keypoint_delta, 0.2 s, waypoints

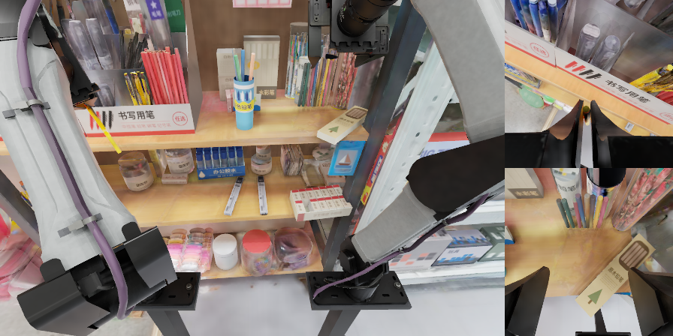R 169 140 528, -1 55 84, 100 0 1, 87. L -307 175 419, -35 45 83, 86 -19 47, 8. Camera 561, -1 63 78, 100 1 0

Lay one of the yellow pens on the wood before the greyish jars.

L491558502459516475481521472
